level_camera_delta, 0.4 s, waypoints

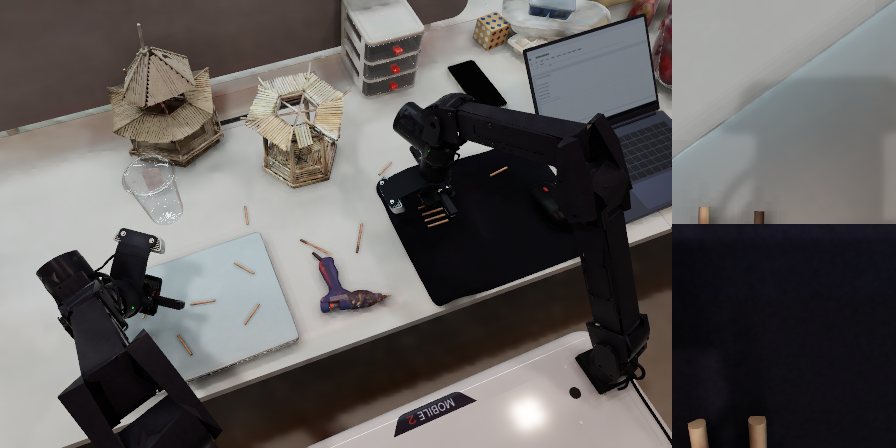R 181 855 579, 1 100 -1, -35 1 94, 11. L -314 802 381, 6 77 64, 97 10 -21, 13. Camera 872, 0 85 53, 100 0 0

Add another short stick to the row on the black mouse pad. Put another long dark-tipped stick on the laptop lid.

R517456514505498506499 L624488536477496500507
